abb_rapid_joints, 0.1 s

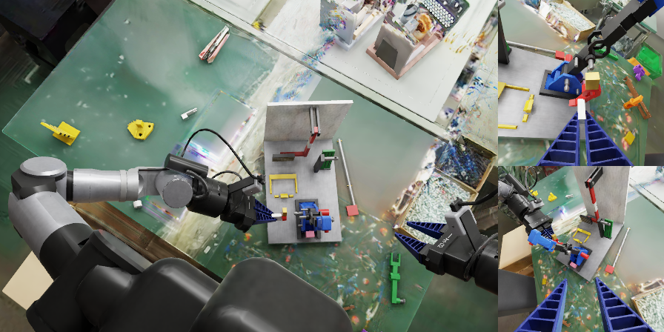R joints -86 -92 88 -96 25 -57 24, 377 -192 305, 8 77 -63, 91 -32 -28, 40. L joints -13 63 -48 -115 102 16 130, 287 57 113, 33 -82 -46, -75 -52 40, 9. Camera 118 25 1130, 24 15 -96, 53 -85 0
T_ROB_R: MoveAbsJ [-85.6,-92.3,88.1,-96.1,24.9,-57.3,24.0], vmax, fine, tool0;
T_ROB_R: g_MoveTo 39.8;
T_ROB_L: MoveAbsJ [-12.8,62.8,-47.5,-114.9,102.4,16.5,130.0], vmax, fine, tool0;
T_ROB_L: g_MoveTo 8.7;

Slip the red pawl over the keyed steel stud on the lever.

T_ROB_R: g_MoveTo 40.3;
T_ROB_L: MoveAbsJ [-15.9,59.8,-49.5,-113.0,98.3,16.1,127.7], vmax, fine, tool0;
T_ROB_L: g_MoveTo 0.0;
